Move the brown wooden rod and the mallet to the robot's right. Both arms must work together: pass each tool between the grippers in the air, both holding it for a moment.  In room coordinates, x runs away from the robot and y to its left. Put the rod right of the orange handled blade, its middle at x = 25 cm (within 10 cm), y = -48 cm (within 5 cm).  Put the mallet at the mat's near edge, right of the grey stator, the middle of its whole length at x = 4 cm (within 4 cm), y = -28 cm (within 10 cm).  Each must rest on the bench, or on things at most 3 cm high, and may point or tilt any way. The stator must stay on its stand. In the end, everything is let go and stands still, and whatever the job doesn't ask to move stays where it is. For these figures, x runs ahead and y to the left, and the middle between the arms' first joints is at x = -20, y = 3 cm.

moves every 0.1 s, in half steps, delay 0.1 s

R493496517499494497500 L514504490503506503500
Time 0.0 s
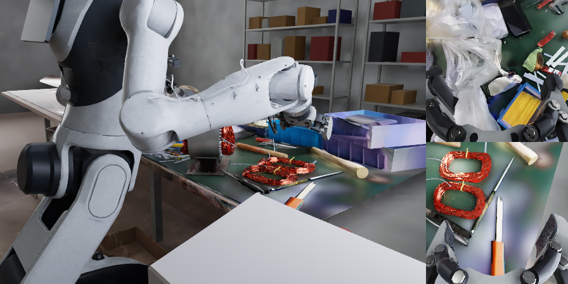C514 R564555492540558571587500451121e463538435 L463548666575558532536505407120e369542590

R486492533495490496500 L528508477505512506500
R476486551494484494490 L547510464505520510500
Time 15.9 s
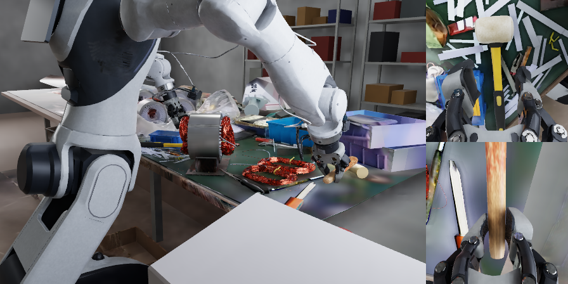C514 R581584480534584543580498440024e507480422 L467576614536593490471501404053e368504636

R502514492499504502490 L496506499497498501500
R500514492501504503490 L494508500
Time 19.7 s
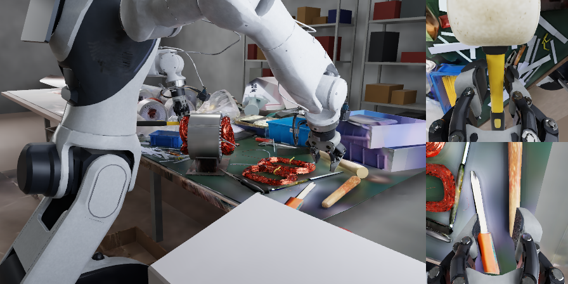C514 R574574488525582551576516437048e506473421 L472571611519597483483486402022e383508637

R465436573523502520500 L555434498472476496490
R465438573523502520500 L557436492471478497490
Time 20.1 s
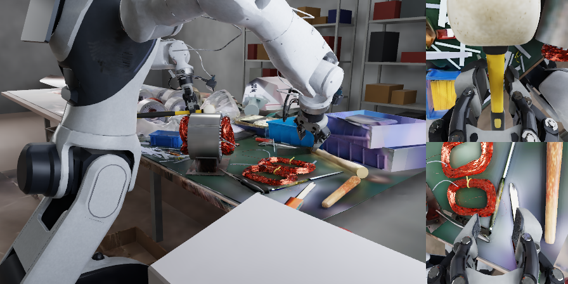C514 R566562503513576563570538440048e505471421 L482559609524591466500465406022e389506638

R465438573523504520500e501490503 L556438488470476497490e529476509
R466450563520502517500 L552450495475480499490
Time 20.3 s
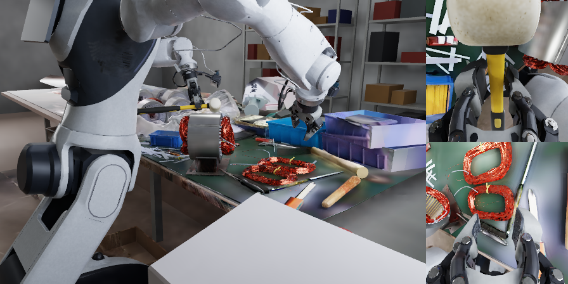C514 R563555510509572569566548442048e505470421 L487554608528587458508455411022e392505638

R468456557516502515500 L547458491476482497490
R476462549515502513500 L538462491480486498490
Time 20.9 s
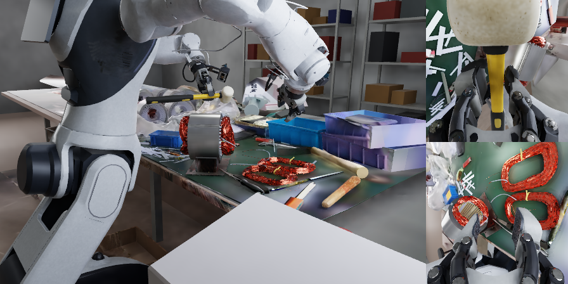C514 R553545526500561579555566449048e506473421 L498544605537575445521436426022e397504638

R469470559520502517500 L540472487478484485490
R474476549517502514500 L530478490481488488490
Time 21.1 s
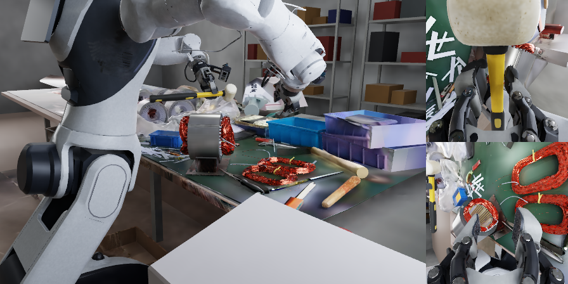C514 R550542531497555583550573453048e506476422 L502542605544569442523429433022e397505637

R474480551516502515500 L530478490479490487490
R471476560519504519500 L539474489476486484490
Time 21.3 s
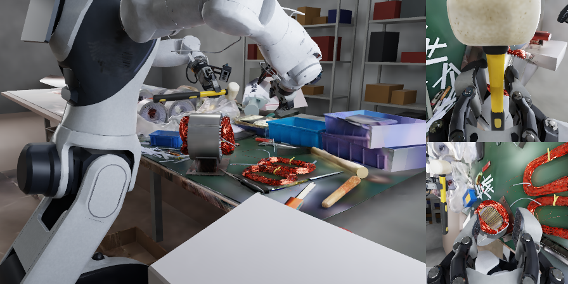C514 R548541536496551586546577456048e507480422 L505541604549563439522424439022e396508636

R474480549517502514500 L530480490483488488490
R475484547517502514500 L531482489483488488490
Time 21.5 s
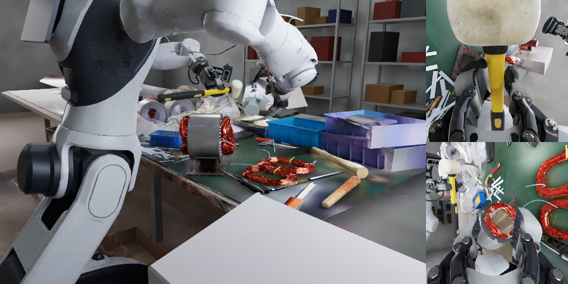C514 R545539541493546589541582461048e508483423 L508539603554557438522419445022e396510635

R472482558520504517500 L540476487476486484490
R474486549515502513500 L529482488481490486490
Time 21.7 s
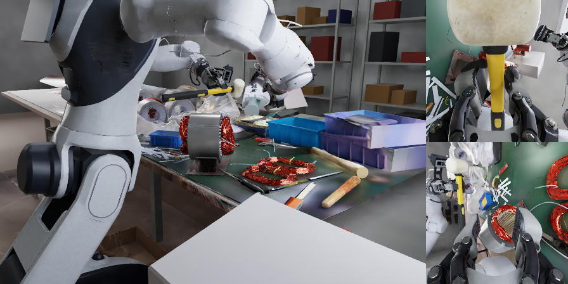C514 R542538546492539592536587466048e508487424 L512538602560549437520414453022e396512634

R474486549515502513505 L528486490481488488490
R471484560519502519505 L538480487476486484490
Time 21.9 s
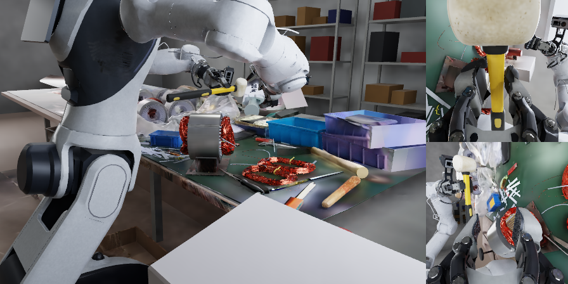C514 R540537550491535593532590469049e509492425 L515537602565543437519411459022e396515632

R472488550516502515500 L531482487481490486490
R474490549516504515500 L530484490481490488490
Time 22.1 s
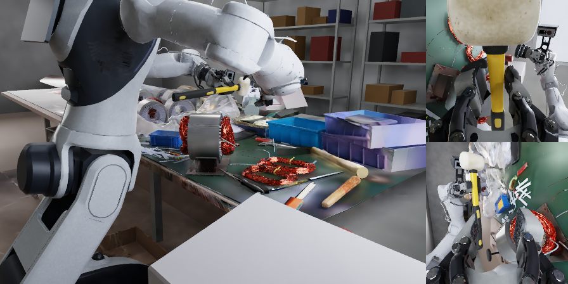C514 R536536556489529595526593475052e509497427 L518536600569536437517407466022e396518630

R472488558519504519500e494572527 L538480491476486484490
R470490549516502515500e492566525 L531484489481488486490
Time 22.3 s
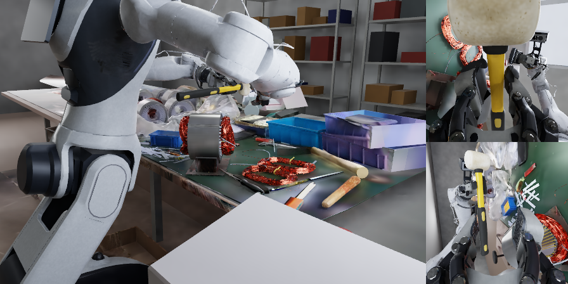C514 R533535562489522597520596480052e509503429 L522535600574527439513404474022e397521628

R476490545515502513500 L529486488481488488490
R477490547514502515500 L532480491479488485490
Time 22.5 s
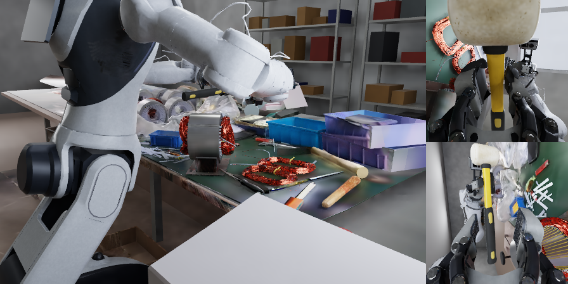C514 R530534567489515598514598486052e508511432 L525534599579519441510402482022e398524624

R474492549514502515500 L531482489481490486490
R487494527510502507500 L516486495488494492490
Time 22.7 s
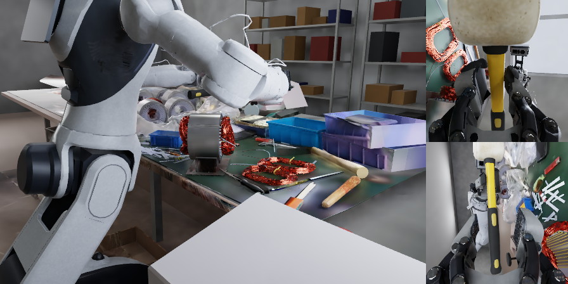C514 R528533570489511599510599490052e507514434 L527534598581514443507401487022e398526623

R491494522508502507500 L514484496490496493490
R492494525508504507500 L518482497490494491490
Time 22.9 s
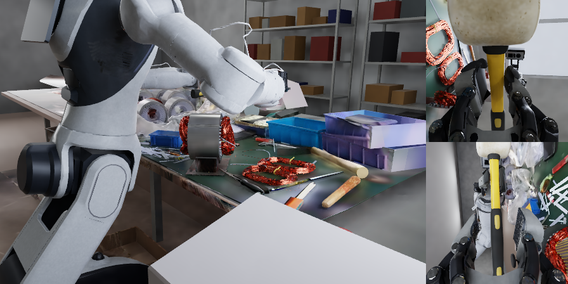C514 R527533573489508599507599493052e507517436 L529534598582510444506401491022e399527621

R488494526508502509500 L517484493490494493490
R490494520506500506500 L513486493492496493490
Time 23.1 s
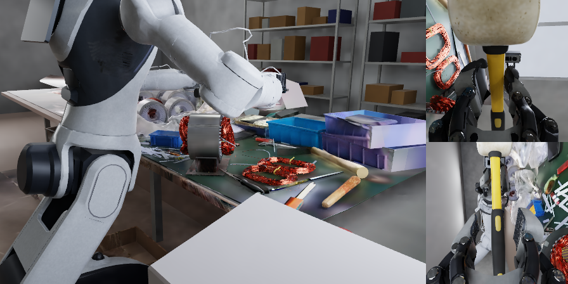C514 R526532575489506599505600495052e506519438 L530533598583508445505400493022e400528620

R495496517505502504500 L512486495494496494490
R496496513505502504500 L511484497494496494490
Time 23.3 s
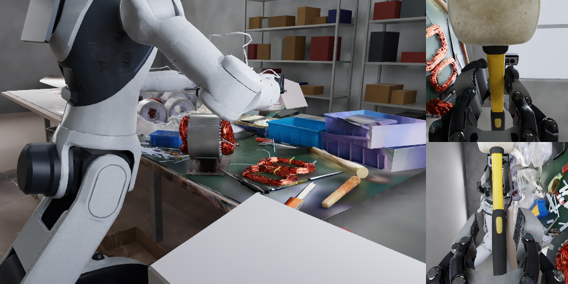C514 R525532576489504599503600496052e506520439 L531533597584506447504400495022e400529619

R496496513 L509484497494498494490
R496496513503500503500 L509486497494498494490
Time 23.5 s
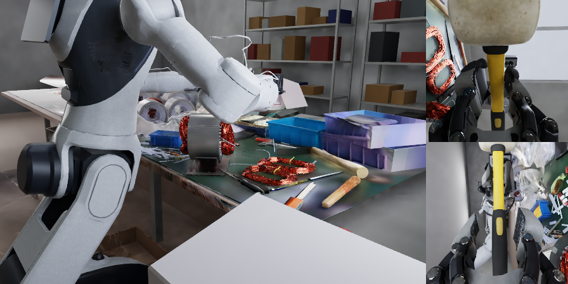C514 R524532577489503599502600498052e506521440 L532533597585503447502400497022e400529618

R496496513505502504500 L509486497494498494490
R497496510 L507486498495498494490
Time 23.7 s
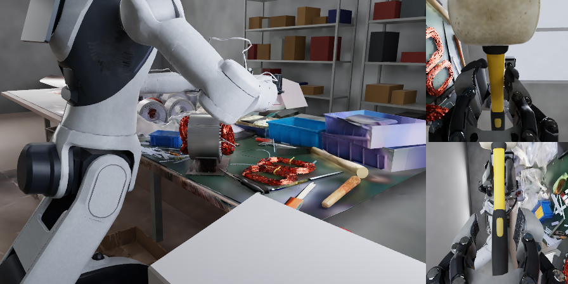C514 R524531579490501599501600499052e506522441 L533533597586501448501400499022e401530617

R498498506 L504486499
L503486499
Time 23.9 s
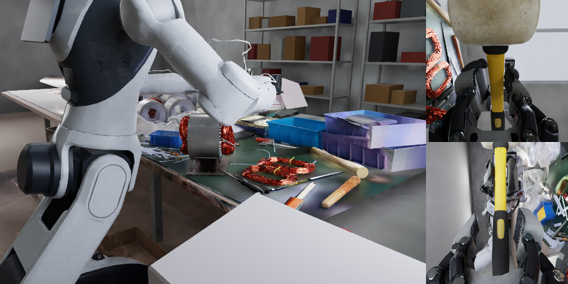C514 R524531579490500600501600500052e505523441 L533533597586501449501400500022e401530617

L503486499
L503486499
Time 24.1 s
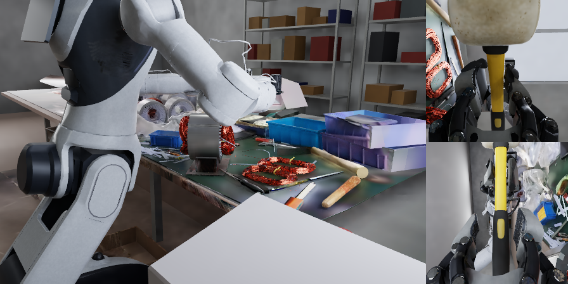C514 R524531579490500600501600500052e505523441 L533533597586501449501400500022e401530617

L503488499
L501490498
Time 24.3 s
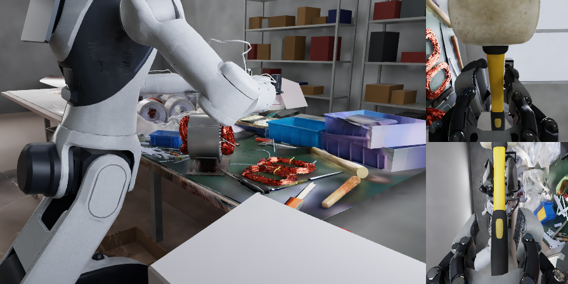C514 R524531579490500600501600500052e505523441 L533532597586500449500400500022e401530617

L501494498
hold
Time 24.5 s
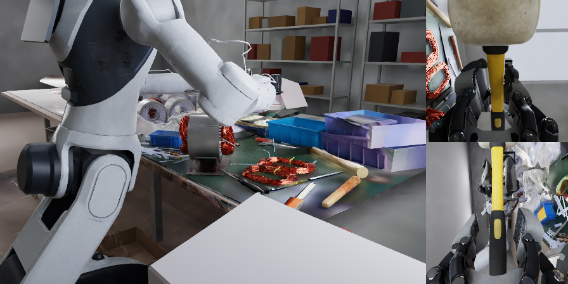C514 R524531579490500600501600500052e505523441 L533531597586500449499400500022e401530617

hold
hold
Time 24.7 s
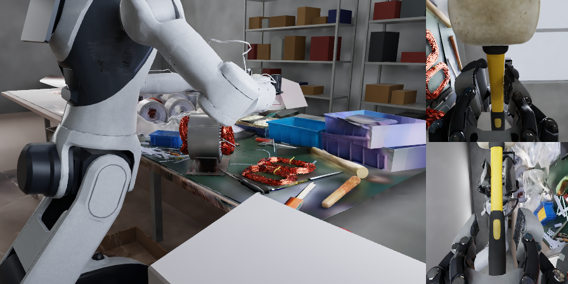C514 R524531579490500600501600500052e505523442 L533531597586499449499400500022e401530617

hold
R498500512499498502500
R497500524499496502500
R494498534500494500500
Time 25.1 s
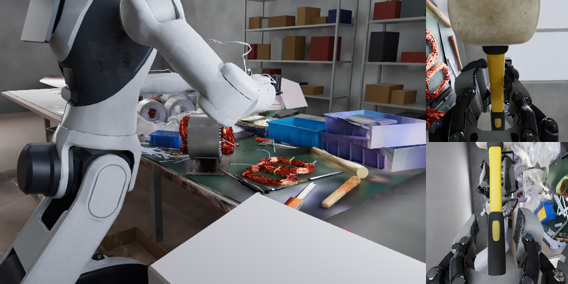C514 R523532582489501599500600499052e506525444 L533531597586499449499400500022e401530617

R494498532
R496496528502496501500
